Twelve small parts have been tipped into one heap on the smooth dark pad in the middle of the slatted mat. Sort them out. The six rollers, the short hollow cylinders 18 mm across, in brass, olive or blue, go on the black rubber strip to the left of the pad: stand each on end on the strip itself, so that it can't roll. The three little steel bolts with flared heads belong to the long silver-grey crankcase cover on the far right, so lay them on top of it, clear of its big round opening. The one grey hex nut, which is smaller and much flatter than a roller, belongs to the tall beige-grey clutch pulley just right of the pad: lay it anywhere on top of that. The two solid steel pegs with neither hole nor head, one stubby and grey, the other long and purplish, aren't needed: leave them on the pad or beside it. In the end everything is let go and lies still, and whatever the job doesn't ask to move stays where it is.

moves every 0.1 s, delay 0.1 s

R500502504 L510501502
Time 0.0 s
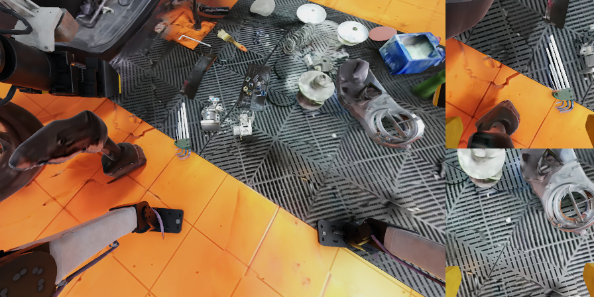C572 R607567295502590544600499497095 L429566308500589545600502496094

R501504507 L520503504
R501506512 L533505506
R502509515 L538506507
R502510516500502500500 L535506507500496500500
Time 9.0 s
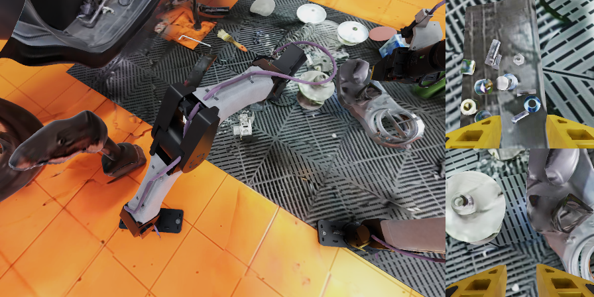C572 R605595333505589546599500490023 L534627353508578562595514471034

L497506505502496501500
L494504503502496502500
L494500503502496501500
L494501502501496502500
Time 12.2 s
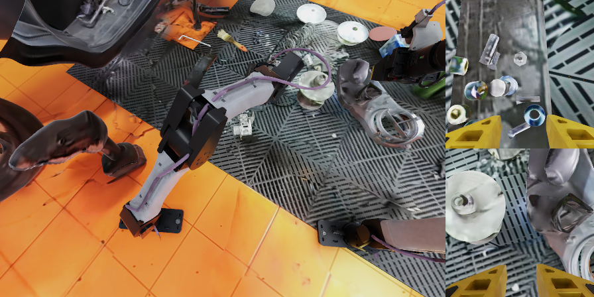C572 R605595333505589545599500490023 L534634355504578563596516475034

L507504504
L508501505
L508500505
L507501505
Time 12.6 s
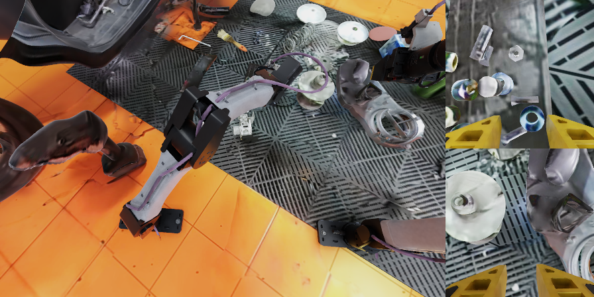C572 R605595333505589545599500490023 L534637356504578563596516475034

L506501505
L506500504
L505501504
L504501503
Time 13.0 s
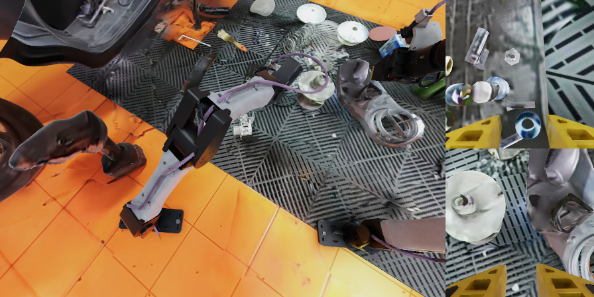C572 R605595333505589545599500490023 L535638356504577563596515475034

L504500503
L504500502
L503500502
L503500502
L503500502
L503501502
L503500502
L503500502
L503500502
L503500502
L503500502
L503500502
L502500501
hold
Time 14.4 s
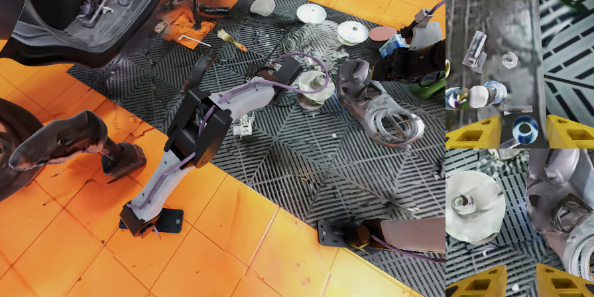C572 R605595333505589545599500490023 L536638357505577564596515475034

hold
hold
L501499500500500500466
L501500500500500500466
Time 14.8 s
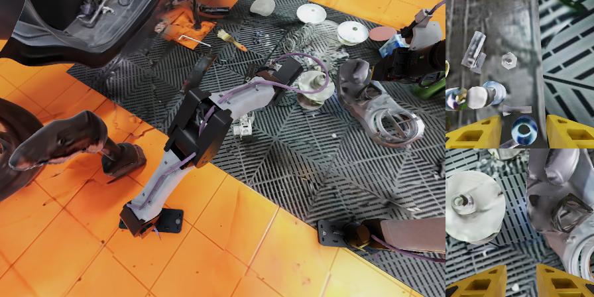C572 R605595333505589545599500490023 L536638357505577564596515475026

L498501500500500501484
L497501500500500501484
L497500501500500501484
L497500501
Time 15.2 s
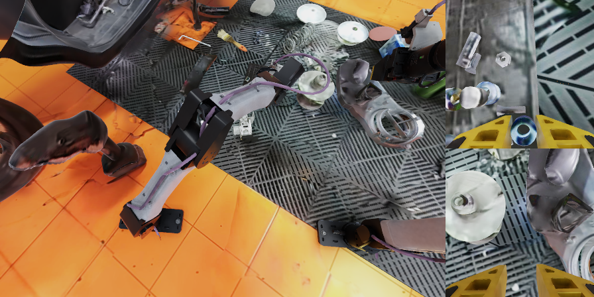C572 R605595333505589545599500490023 L537638357505577564596515475017

L498500500
L498500500
L497500500
L497500501
L497500501
L497500501
L498500500
L498500500
hold
L498500500
L498500500
L498500500
hold
R493503505501499500500 L499490500501500499490
R486505510501497500500 L501480501502500498490
R476509517502494500500 L499466505504500496490
R471511523504492500500 L498452508506500494490
R474508524505493500500 L498444509507500493490
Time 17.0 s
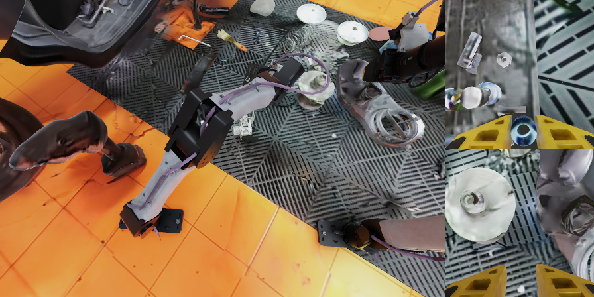C572 R600598335502589545600500495023 L537637357505576564596515475017

R473505524507493500500 L487445519506500492490
R471505524507492500500 L476453527504499493490
R469506525507492501500 L468464532502499494490
R466508524507491501506 L464474532501499495490
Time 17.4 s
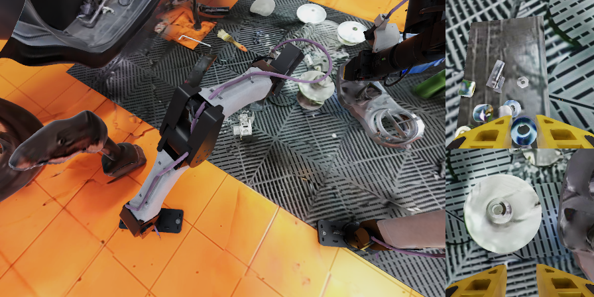C572 R590601340498588547600500504023 L533628362507574567597512477017

R466508523507491501506 L467475530501501495490
R466506522507491501500 L472474527501502494490
R464506521507491501500 L473472525502503494490
R464507520507491501500 L472471525502503493490
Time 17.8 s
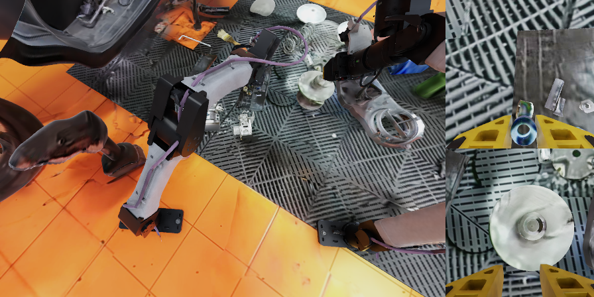C572 R579605345494586550599500513028 L519629372504575565598511481017

R463506519507490501500 L472470526503503493490
R462505518508490502500 L470469526503503493490
R462505517508490502500 L469467525504503493490
R461505517508490502500 L470466525505503493490
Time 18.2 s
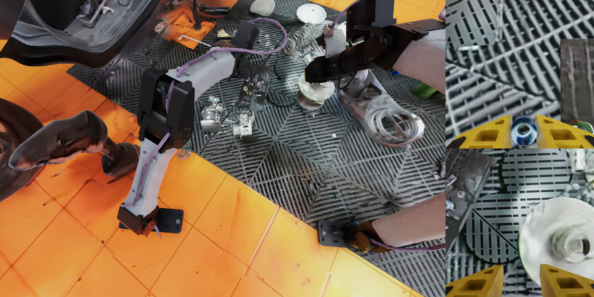C572 R568609348489585552598500522028 L507629379505577564598509482017

R460507514507490502500 L470465524506503493490
R459508513506490502500 L469465523506504493490
R459507512506490503500 L469464522506504493490
R459506511507490503500 L467465521506504493490
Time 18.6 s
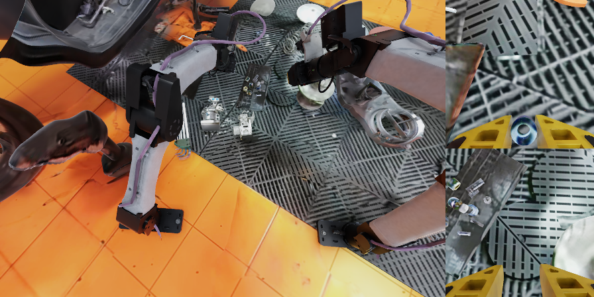C572 R556614350484583553595499531028 L495629386506577563598506483017

R458504511508490504500 L466465520506503494490
R459502511508490504500 L468464519507503494490
R470500510507492503500 L481464514507504495490
R477505513506494503500 L488470515508504495490
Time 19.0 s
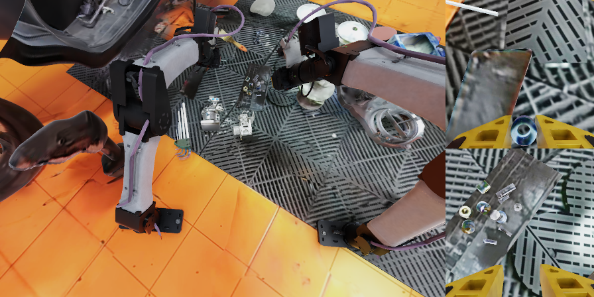C572 R544618351477581554592500539028 L481629391506577563599505485017

R482507516505496503500 L494476515508505495490
R483509518505496502500 L494480517508504495490
R482507517505496502500 L495484516507504495490
R482500516506496503500 L493488515506503496490
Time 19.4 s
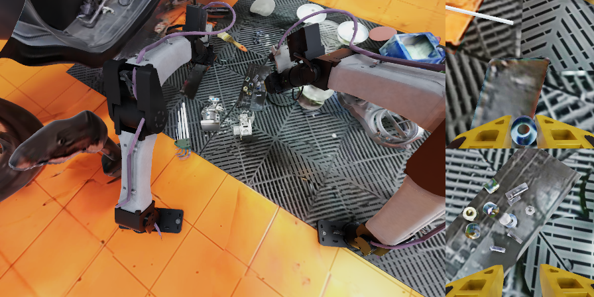C572 R540624352476582553591499542028 L477628394508576565599504484017

R485494516507497503500 L496493514505503496490
R488492517507497503500 L501498512504503496490
R490493517506498503500 L505502510503503497490
R491495516505498503500 L506503509502503497490
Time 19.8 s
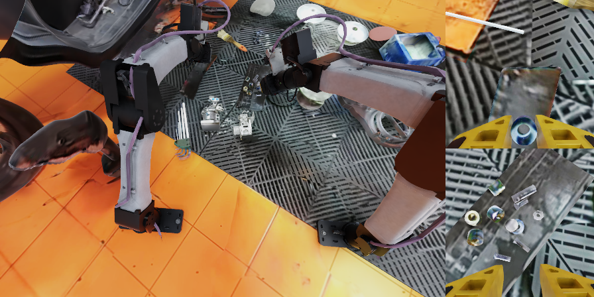C572 R537626354475581553590499543028 L474628397509574567599503484017

R491497514505498503500 L505501509503503497490
R491496513505498503500 L505499509503503497490
R492494512505498503500 L504496508503503497490
R492492511505498503500 L504494507503503497490
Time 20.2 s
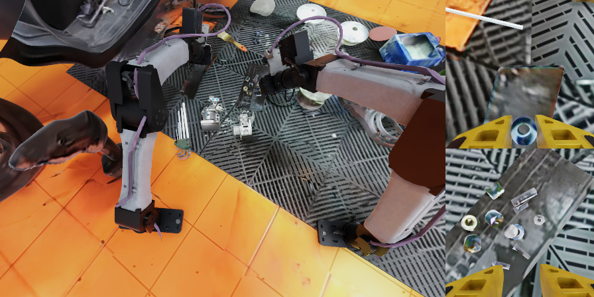C572 R537628355475581553590499543028 L474631397509574566599503484017

R492490511504498503500 L504493506503502497490
R493490510504498503500 L504492506503502497490
R493491510504498502500 L503492506503502497490
R494492508504498502500 L503492506503502497490
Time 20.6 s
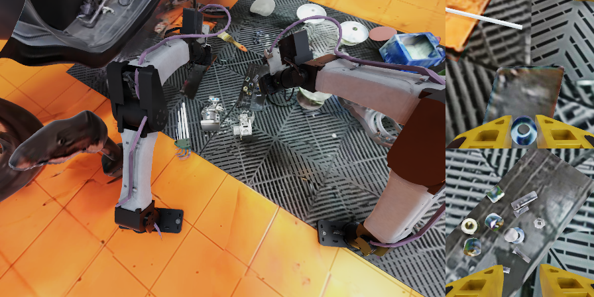C572 R536628356475580554590499543028 L475631398509574566599503483017

R494492508504498502500 L504492506503502497490
R494492508504498502500 L503492506503502497490
R494492508504498502500 L503492506503502497490
R494492508504498502500 L504492506503502497490
R494493507503498502500 L504492506503502497490
R495494506502499502500 L503492506503502497490
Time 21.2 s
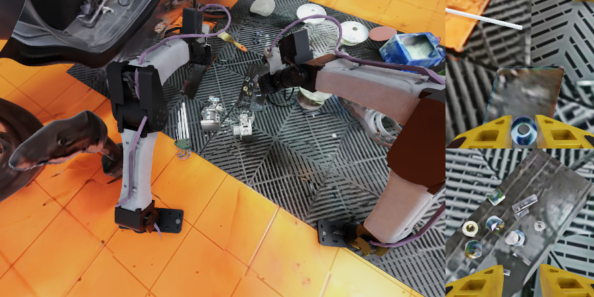C572 R536627357474579555590499544028 L475631398509574566599503483017

R497497503 L503493506503502497490
R498499502 L503493505503502497490
L503493506503502497490
L503493505503502497490
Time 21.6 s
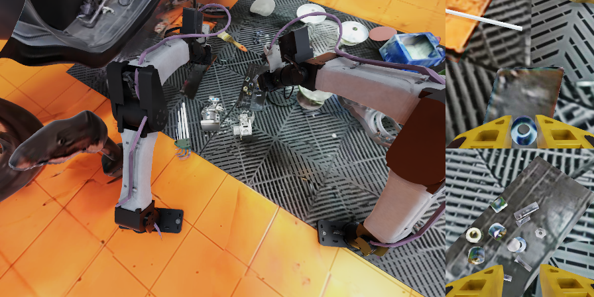C572 R535626358473578556590500545028 L475631398509574567599503483017

L503494505503502497490
L503494505503502497490
L503494505502502497490
L503495504502502497490
L503495504502502497490
L503495504502502497490
L503495504502502497490
L503495504502502497490
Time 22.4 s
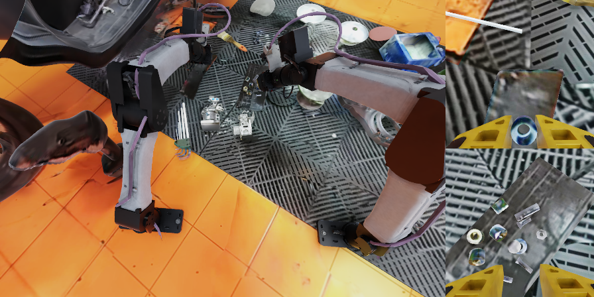C572 R535626358472578556589500545028 L475630398509574567599503483017

L502495504502502498490
L501495503
L500496503
L500497502
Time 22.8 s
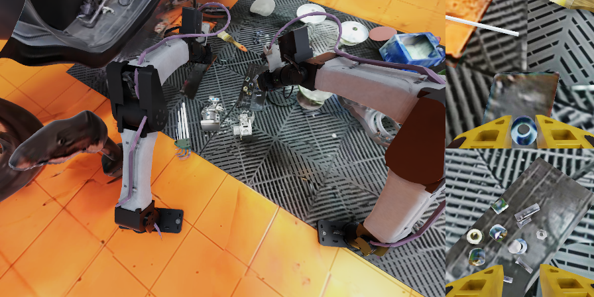C572 R535626358472578556589500545028 L475630399512573567598501482017

L500497502
L500497502
R497508503 L500505506
R495514505 L499511509
R493518507 L499515511
R495514504 L498513507
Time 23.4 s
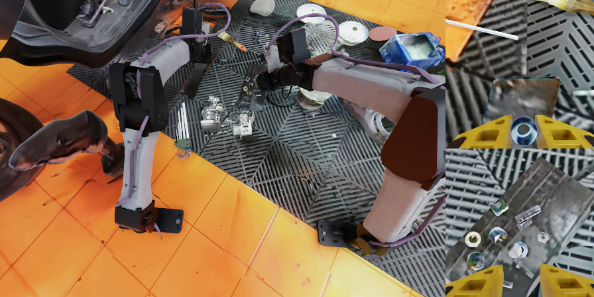C572 R534629359472578556589500545028 L476631400512572568598501482017

R495509505 L497509505
R495504505 L498504505
R495503506 L498501506
R496505505 L499501506
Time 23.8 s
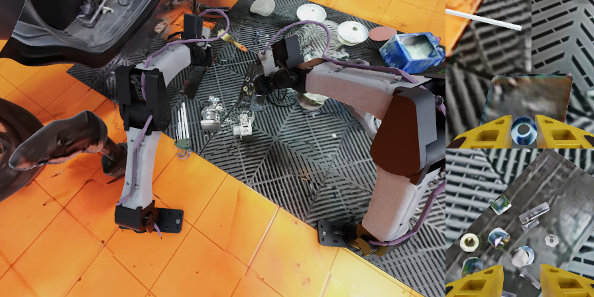C572 R532633360472579555589500546028 L475636401512573567598501482017

R498507505 L500503505
R499506505 L500503504
R500505504 L500502504
R500503504 L500503503
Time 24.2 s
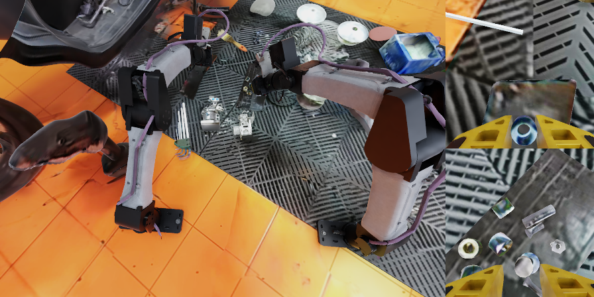C572 R531635361471579555589500546028 L475637403512572568598501482017

R501502504 L500503502
R501502504 L499503500
R501502503 L499503500
R501501502 L499504500
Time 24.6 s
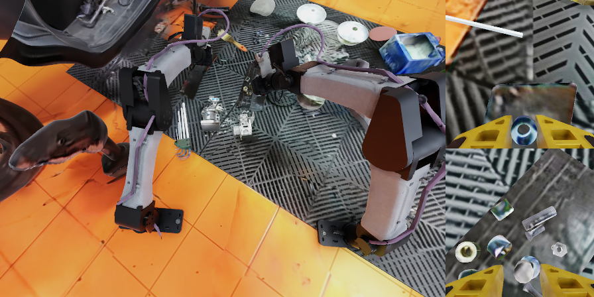C572 R530636361471578555589500546028 L475636403512572569598501482017

R501500502 L499503500
R501500502 L499503500
R501500502 L500503500
R501500501 L499503500
R502500501 L499503500
L499503499
R502500501 L499503499
L499504499
L499503499
L499503499
L499504499
L499504499
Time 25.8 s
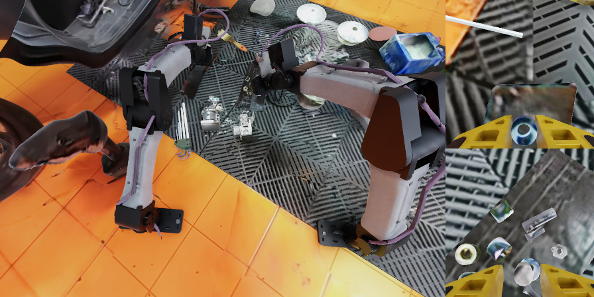C572 R530636362471578556589500546028 L475637403512572569598501482017

L499504499
L499504499
L499504499
L499504499
L499504499
L499504499
L500504499
L500503499
L500503499
L500503499
L500503499
R500501499500499500472 L500503499
R500501499500499500472 L500503499
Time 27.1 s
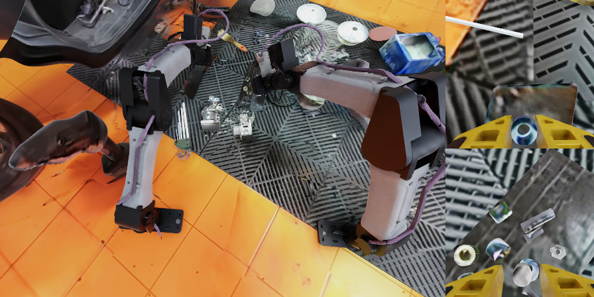C572 R530636362472578556589500545020 L475637404512572569598501482017

R500501499500500500488 L500503499
R500501499500500500488 L500503499
R500501499500499500488 L500503499
L500503499
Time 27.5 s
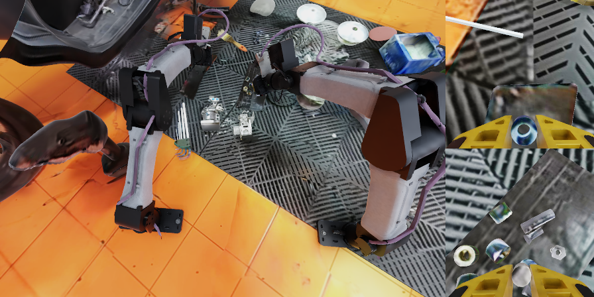C572 R530636362472578556589500545013 L475637404512572569598501482017

L500503499
L500503499
L500503499
L500503499
R501501498 L500503499
R501501498 L500503499
